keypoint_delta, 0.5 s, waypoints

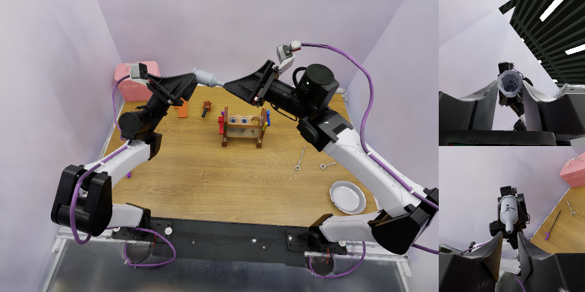R 37 397 438, -84 -10 53, 25 80 54, 25. L -65 402 474, 58 -66 48, -27 -71 -65, 37. Camera 843, 1 84 54, 100 -2 0

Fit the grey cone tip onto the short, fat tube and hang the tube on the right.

R574537518489534495508528507 L512488517529539516507487469
